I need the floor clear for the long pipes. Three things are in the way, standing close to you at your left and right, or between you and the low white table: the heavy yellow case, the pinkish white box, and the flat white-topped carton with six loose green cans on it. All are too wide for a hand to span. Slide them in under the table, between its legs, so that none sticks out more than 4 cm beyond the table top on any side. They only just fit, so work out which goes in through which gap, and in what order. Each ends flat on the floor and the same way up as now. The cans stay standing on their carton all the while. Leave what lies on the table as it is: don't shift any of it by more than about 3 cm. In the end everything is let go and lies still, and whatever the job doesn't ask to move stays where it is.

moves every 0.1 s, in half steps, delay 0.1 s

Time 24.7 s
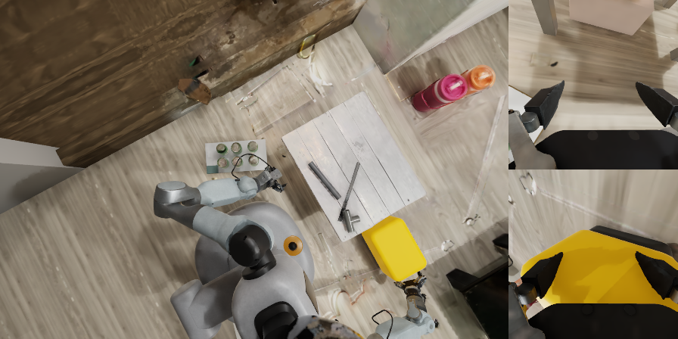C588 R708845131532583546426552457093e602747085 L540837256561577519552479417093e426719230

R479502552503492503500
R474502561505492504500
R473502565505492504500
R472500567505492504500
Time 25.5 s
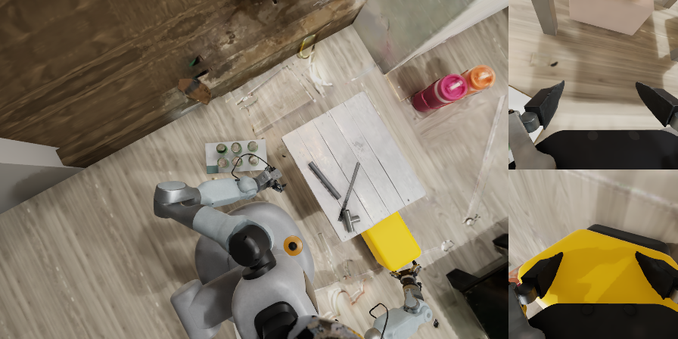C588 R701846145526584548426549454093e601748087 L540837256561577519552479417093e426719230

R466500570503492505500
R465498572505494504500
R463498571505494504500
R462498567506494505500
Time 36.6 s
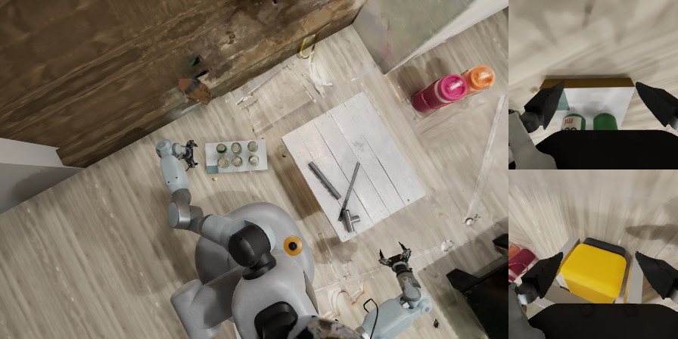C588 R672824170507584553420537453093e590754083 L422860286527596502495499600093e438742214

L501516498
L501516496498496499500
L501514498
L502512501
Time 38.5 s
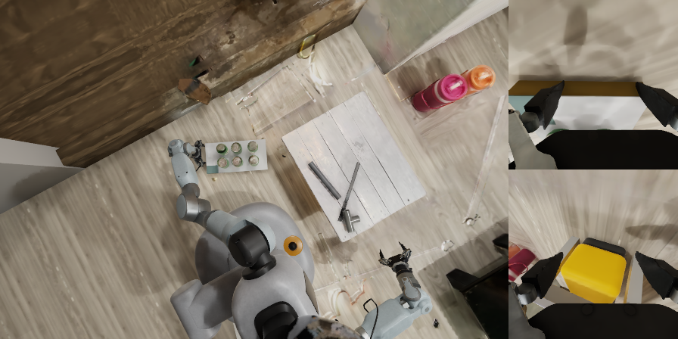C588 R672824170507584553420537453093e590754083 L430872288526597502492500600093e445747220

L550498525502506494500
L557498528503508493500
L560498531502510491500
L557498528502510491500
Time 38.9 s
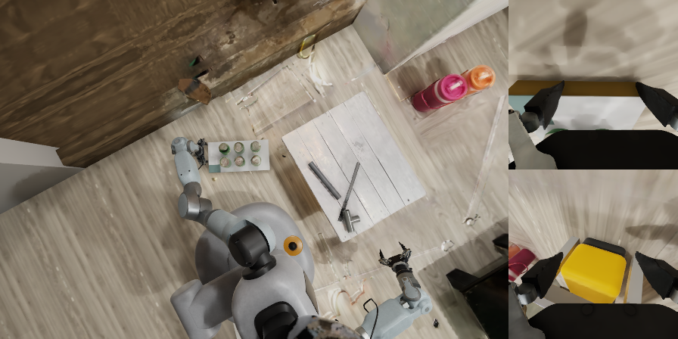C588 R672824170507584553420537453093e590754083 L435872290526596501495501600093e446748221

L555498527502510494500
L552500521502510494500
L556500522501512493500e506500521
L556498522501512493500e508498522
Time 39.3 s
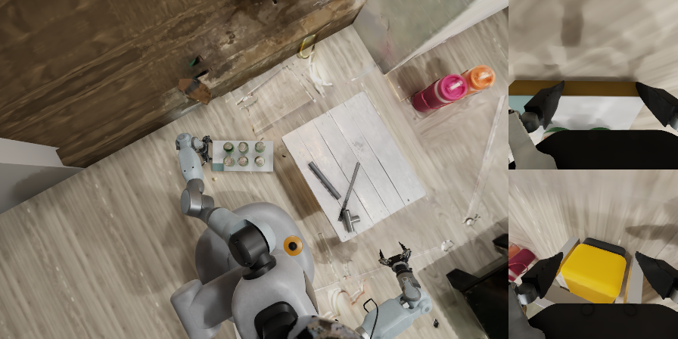C588 R672824170507584553420537453093e590754083 L441872294528596499501501600093e448748225

L555500518501510493500
L554500516501510493500
L557500518501510493500
L556500517501510493500
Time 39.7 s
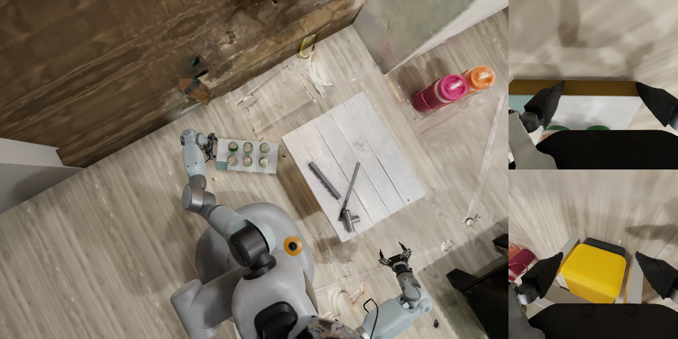C588 R672824170507584553420537453093e590754083 L448872298530595497507501600093e449748228

L556500514501510493500
L554500513501510493500
L556498514501512493500
L557498512501512493500
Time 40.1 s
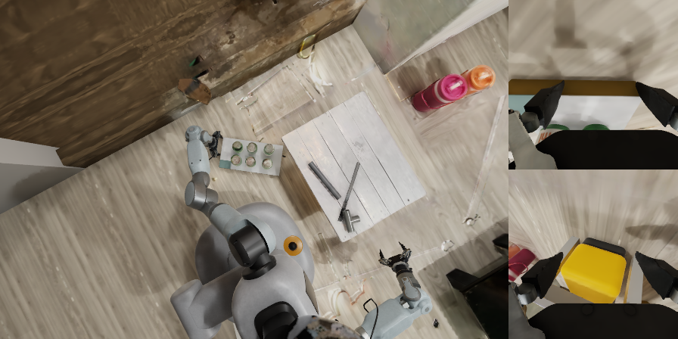C588 R672824170507584553420537453093e590754083 L455872300531595495514500599093e452749231

L555500511501510493500
L554500510498510493500e511498519
L555500508498510493500e509498520
L555500508499510494500
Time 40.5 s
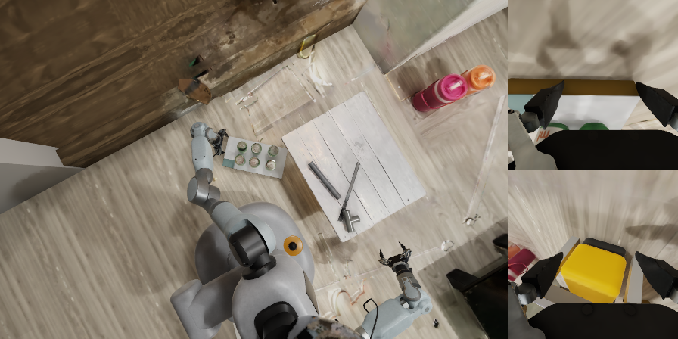C588 R672824170507584553420537453093e590754083 L462871303533594493520501598093e454749235

L555500506501510493500
L556500507501510493500
L557498505499510492500
L556498504499510492500
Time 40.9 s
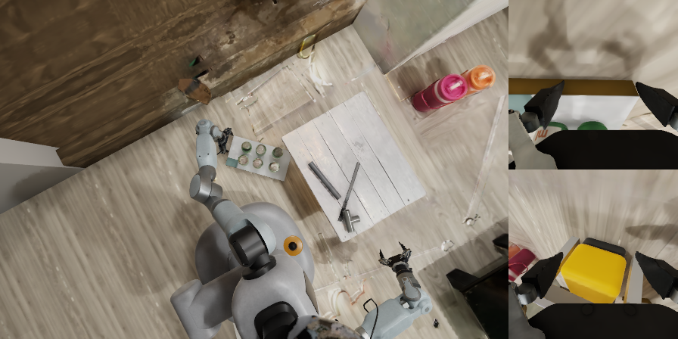C588 R672824170507584553420537453093e590754083 L469872304534593490526500596093e456749237

L554500503498510493500
L554500500498508493500
L556500501499506492500
L558500501500506490500
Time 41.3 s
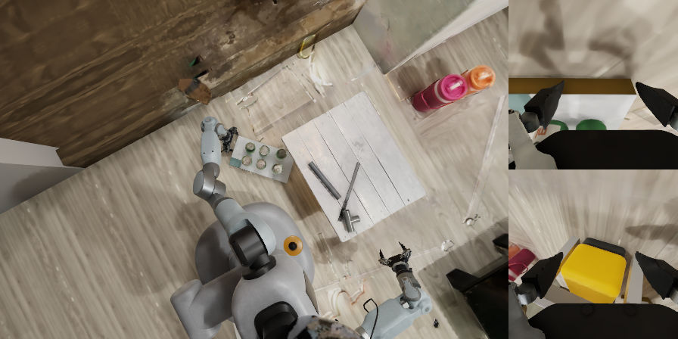C588 R672824170507584553420537453093e590754083 L476871305535593487532501595093e459750240

L561500501498506490500
L560498499498506490500e513500513
L558498498499506492500e511500509
L557500497499506492500
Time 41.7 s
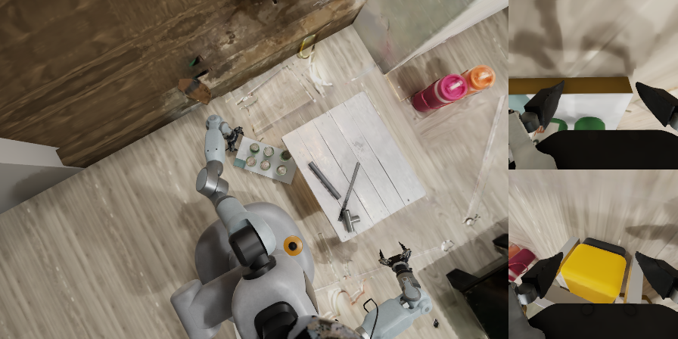C588 R672824170507584553420537453093e590754083 L483871305538591484537501593093e462750243

L558500495499506492500
L563498495499506489500
L560498492498506490500
L562500491498506490500
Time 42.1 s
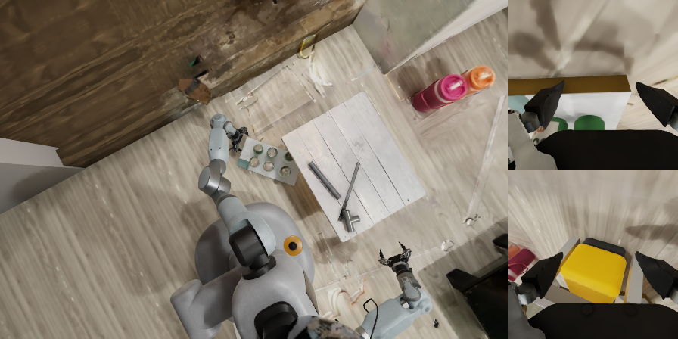C588 R672824170507584553420537453093e590754083 L490871304539590481541501591093e464750244

L546500494499504492500
L542500493498502493500
L542500490498502493500
L544500490499504492500
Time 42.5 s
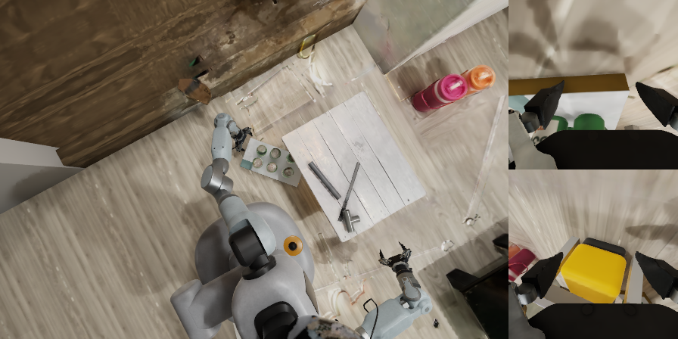C588 R672824170507584553420537453093e590754083 L495871304540589479544501590093e466751245

L538502492501502493500
L538502492
L538500492499502494500
L539500490498502493500e506502502
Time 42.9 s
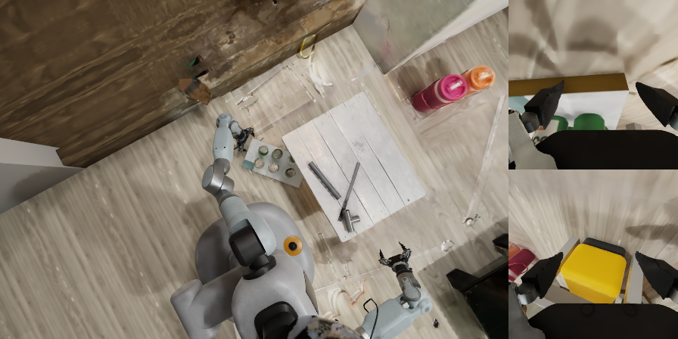C588 R672824170507584553420537453093e590754083 L498871303541589479546501589093e467751245

L538500492498502493500
L535500492499502494500
L531500494499500494500
L529500495499500494500
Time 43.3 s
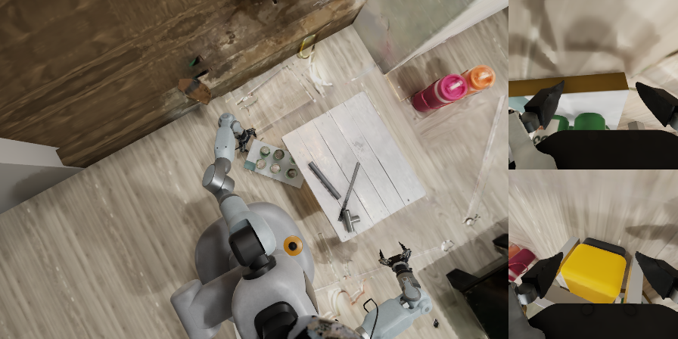C588 R672824170507584553420537453093e590754083 L500871302541588477547501588093e467751245

L527500496499500494500
L527500496
L524500496
L524500496
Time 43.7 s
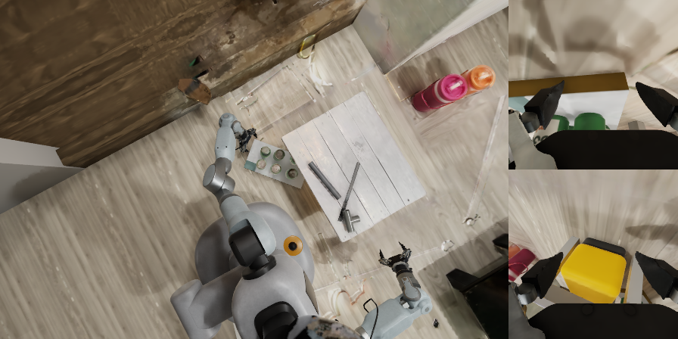C588 R672824170507584553420537453093e590754083 L501871302541588477548501588093e468751245

L524498496
L524498496
L524500496
L521500496
L521500496
L521500496
L521500496
L521500496
L521500496
L498488509501498498487
L472478521503498500487
L479468545505502504465
L493466559505504509472
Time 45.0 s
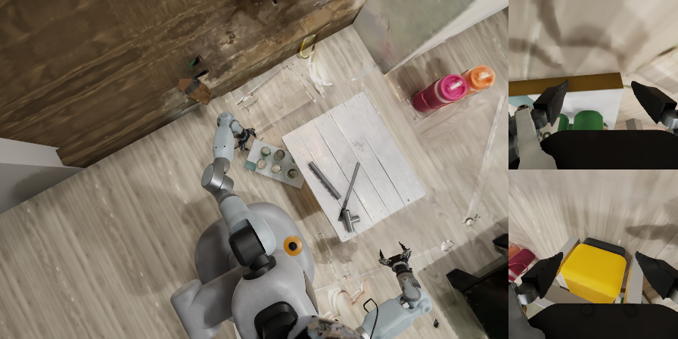C588 R672824170507584553420537453093e590754083 L498868305541588478547500588080e467750246

L526468560505504509460
L538472554504506508469
L534482535503506503479
L543490514502506501475
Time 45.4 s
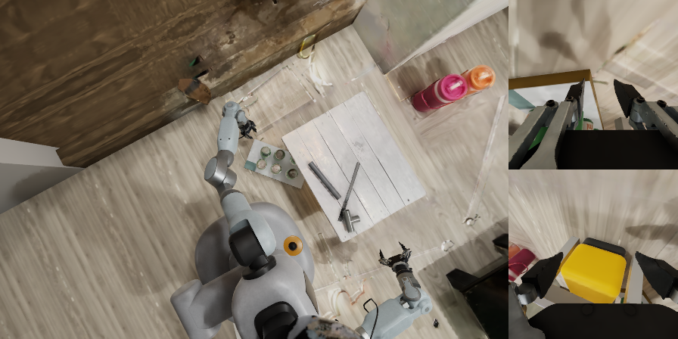C588 R672824170507584553420537453093e590754083 L503862316535591480550500586036e470748252

L555498498497510503481
L566496502497510500486e527498517
L562498493498510499490
L556506478497512500494
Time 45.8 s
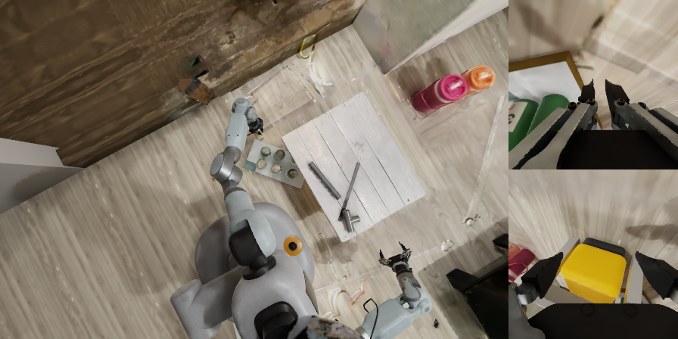C588 R672824170507584553420537453093e590754083 L513861317533591477556500583014e476748256

L563504476498512499500
L566504476497510497500
L564508472497512497500
L560508474497512497500
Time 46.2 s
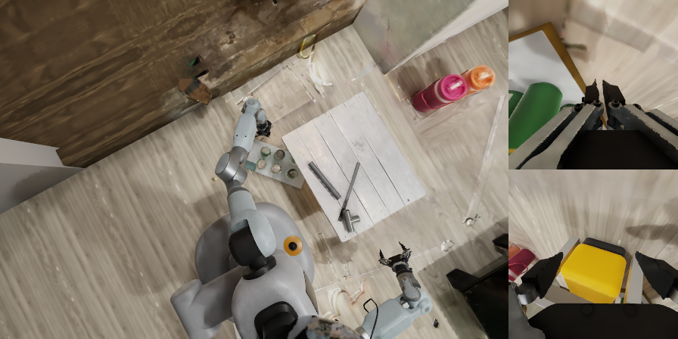C588 R672824170507584553420537453093e590754083 L525862313532591473562501578008e481749256

L552510470496512499493e524500509
L551510469496512499493e524498512
L545512472496510499500
L528508481
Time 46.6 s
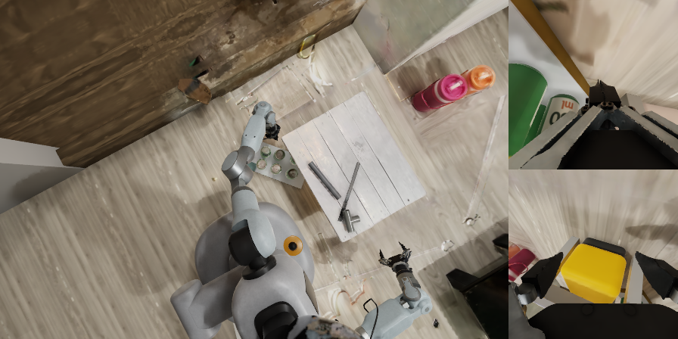C588 R672824170507584553420537453093e590754083 L536864307531590468569502573000e486749257

L521508484498504499500
L521508484498506499500
L527508483498506499500
L521506486498504499500
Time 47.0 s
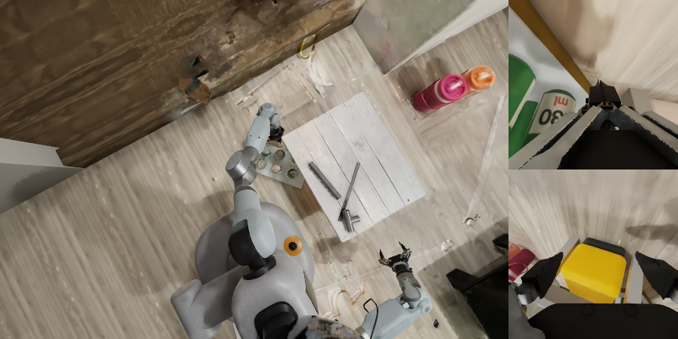C588 R672824170507584553420537453093e590754083 L541865304530589466571502570000e490750258

L514504489
L513504490497502500500e508494509
L513504490497504500500e510492510
L509504495
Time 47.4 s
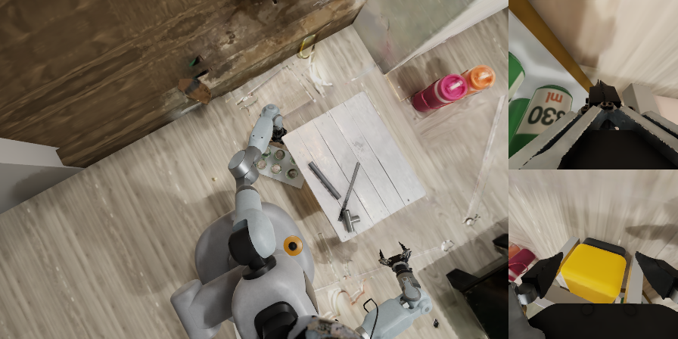C588 R672824170507584553420537453093e590754083 L544866302530589464573503568000e492750258

L509504492
L512502492498502499500
L508502493
L503502497
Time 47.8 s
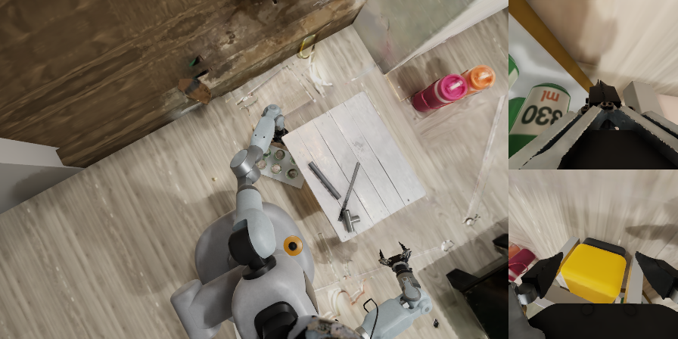C588 R672824170507584553420537453093e590754083 L545867301529588463574503567000e494749259

hold
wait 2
L501510483
L501518467497502497500
L502516463494502495500
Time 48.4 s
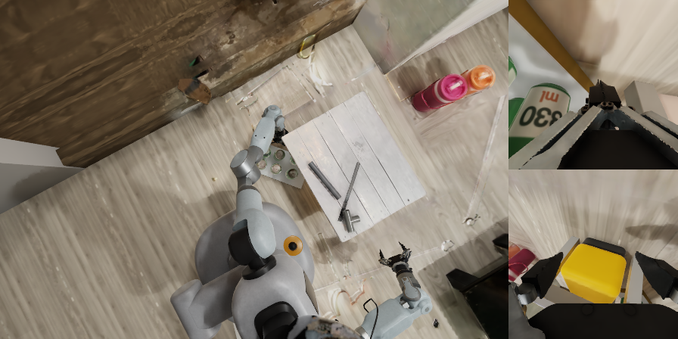C588 R672824170507584553420537453093e590754083 L546868299529588463574503567000e494750258

L500506472494500495500
L499502476494498498500
L499500473494500498500
L501500467493500497500
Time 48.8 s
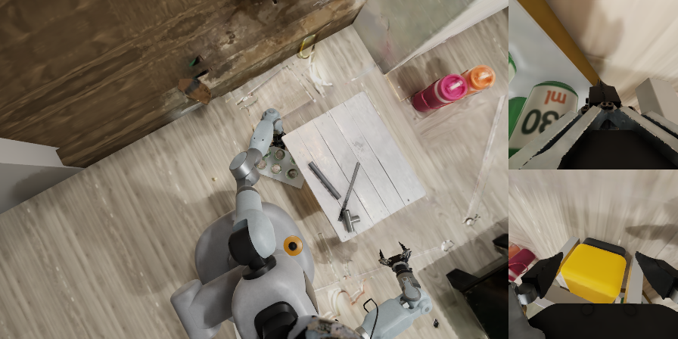C588 R672824170507584553420537453093e590754083 L546869295532586460574503567000e493751256

L499502460491502495500
L497504456490502497500
L495506455491502498500
L494508454491502498500
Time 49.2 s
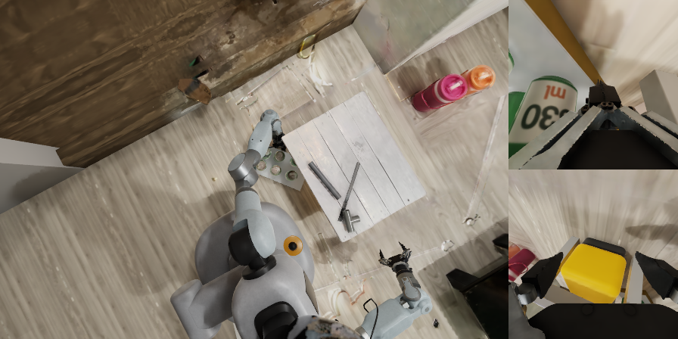C588 R672824170507584553420537453093e590754083 L547868292536583458574502567000e491752255

L492508452488502498500
L491508451488502498500
L489508450490502500500
L480500489499498504500
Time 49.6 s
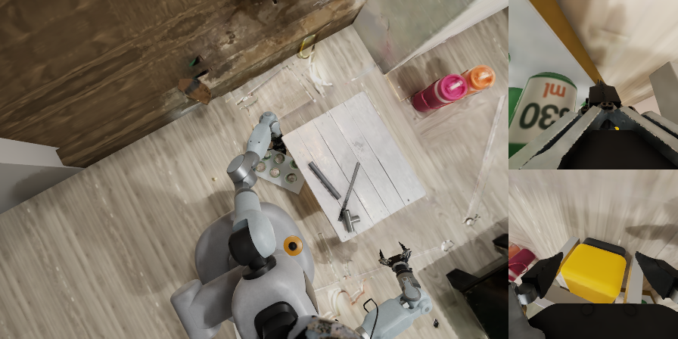C588 R672824170507584553420537453093e590754083 L548867287539580455574503567000e490753254

L473492527507492511500
L474490533508494509500
L469484539507492503500e475500493
L455484540506490502500e471498492
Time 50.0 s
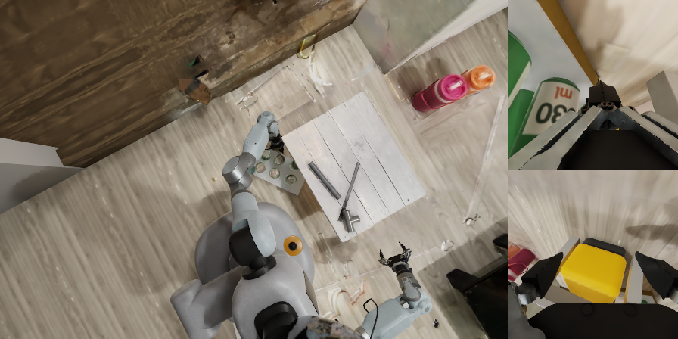C588 R672824170507584553420537453093e590754083 L543866290536584459571504571000e485753252

L440486542505488504500
L440486542506488502500
L442486540506488502500
L439488538505488504500
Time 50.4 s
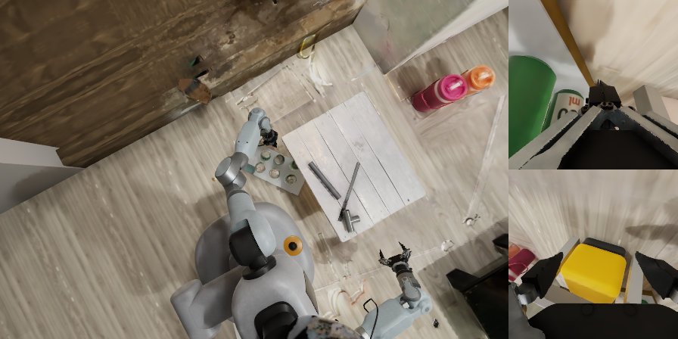C588 R672824170507584553420537453093e590754083 L532864298538586465565502576000e478751251

L441488535504486501500
L435490533504486501500
L432494527503488503500e478496492
L433494528502488501500e484496495
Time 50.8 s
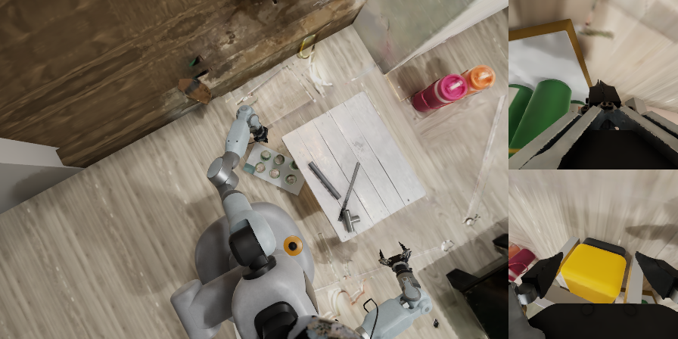C588 R672824170507584553420537453093e590754083 L519862305539587471558501581000e471749251

L431496524502486501500
L428496522502486501500
L429498505500486500500
L435504488500488497500
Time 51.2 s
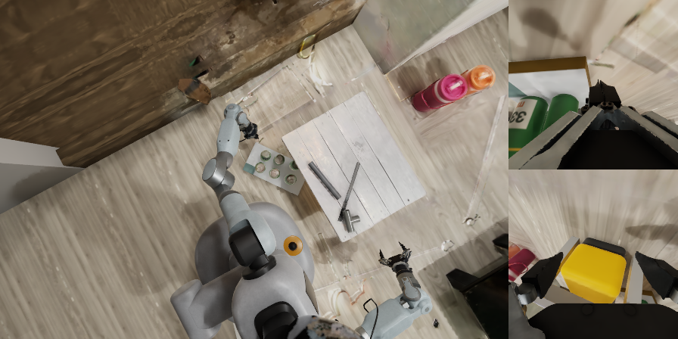C588 R672824170507584553420537453093e590754083 L506861309541588476551500586000e467748250

L439506479498490499500e472508467
L468502489500492500500e492510475
L484502485500494497500
L488502480
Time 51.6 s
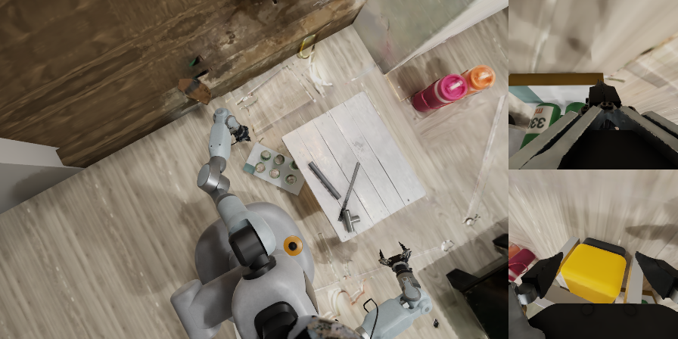C588 R672824170507584553420537453093e590754083 L496862306543587478545500589000e462749245

L483504473500496497500
L489502481
L492500488500498497500
L496500492
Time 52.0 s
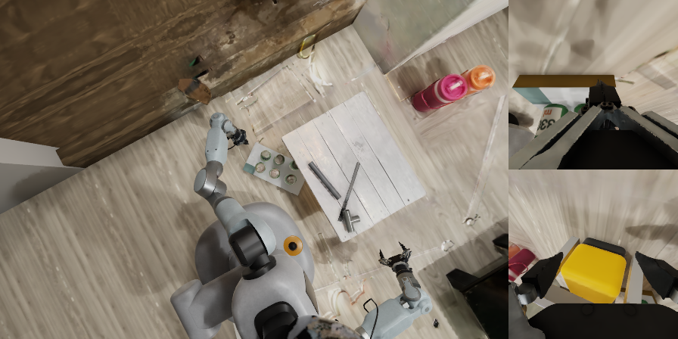C588 R672824170507584553420537453093e590754083 L494863302545587478543500590000e459749241

L493502489498496499500
L492502488e501510483
L493500492e503508484
L498498493
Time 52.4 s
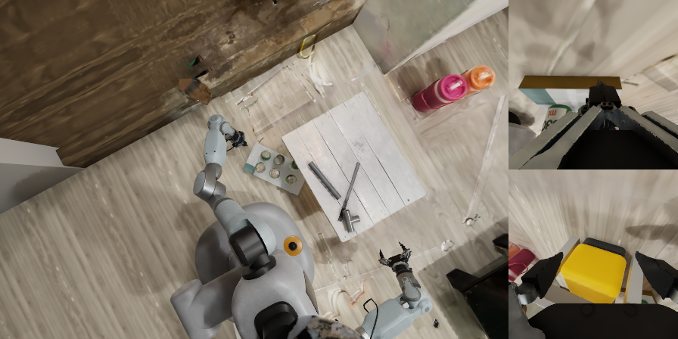C588 R672824170507584553420537453093e590754083 L492864299546586478542501591000e459750239

L498498496
hold
hold
hold
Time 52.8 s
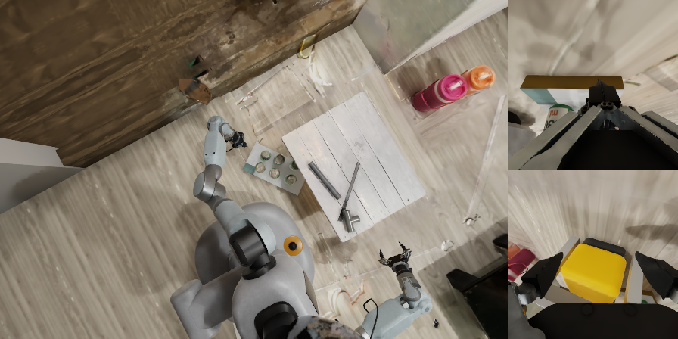C588 R672824170507584553420537453093e590754083 L492864299546586479542500591000e459751238

L518520499500500497500
L535542498498500496500
L538534492
L527514489
L522504489
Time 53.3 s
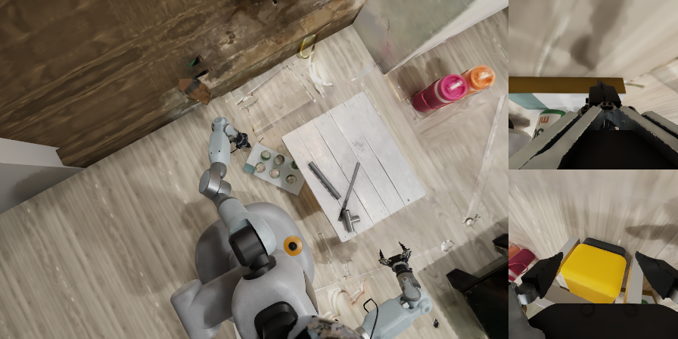C588 R672824170507584553420537453093e590754083 L498869298548585478542500591000e464752240

L525500492
L530500491503502497500
L542500490502504494500
L548500488502504491500
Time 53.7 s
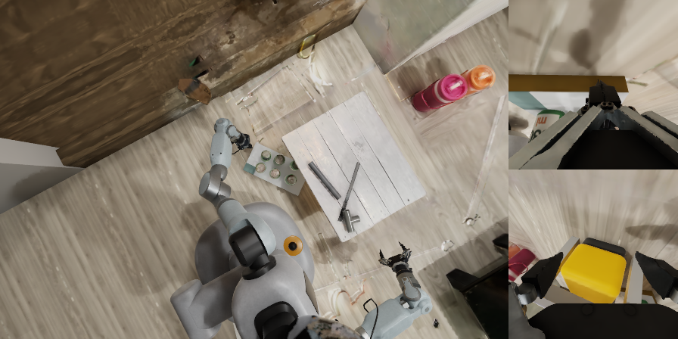C588 R672824170507584553420537453093e590754083 L500869297547586479542500591000e464753238

L551500487502504491500
L554500487505504491500
L557498487505506491500
L554498484503506493500
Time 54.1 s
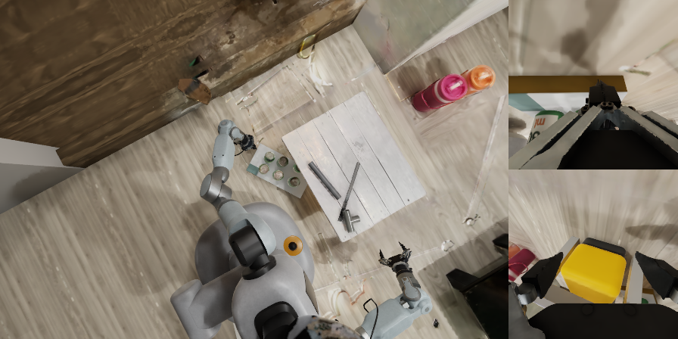C588 R672824170507584553420537453093e590754083 L506869296549585480544496590000e465755236

L553498486503506493500
L553500486505506491500
L554500484503506490500
L555498483503506490500
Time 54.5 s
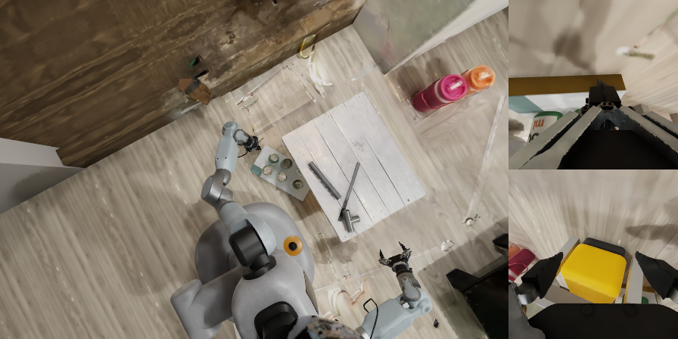C588 R672824170507584553420537453093e590754083 L513869295551584481547491588000e465756233

L557498484505508491500
L555498483505508491500
L555498483503506493500
L556500481502506491500
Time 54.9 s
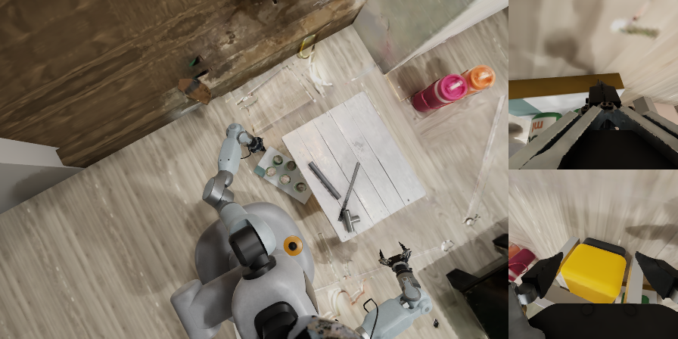C588 R672824170507584553420537453093e590754083 L520869294553583482550487586000e467757232

L556498481503506490500e501500498
L555498480505506491500e496500499
L546500478503508493500
L545500480502508494500
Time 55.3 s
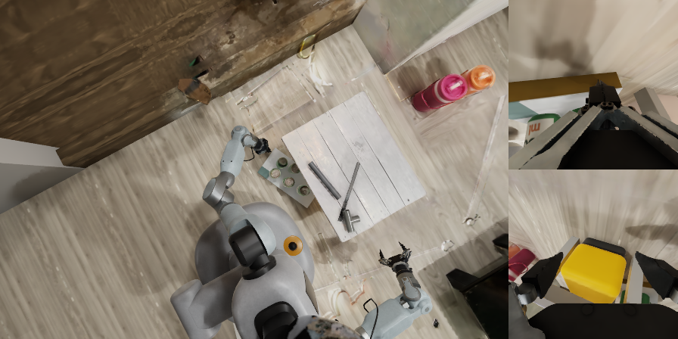C588 R672824170507584553420537453093e590754083 L528869292556581483552481583000e467757231

L549500481503506493500
L554498477502506491500
L553498476502508491500
L549498478503508493500e499498502
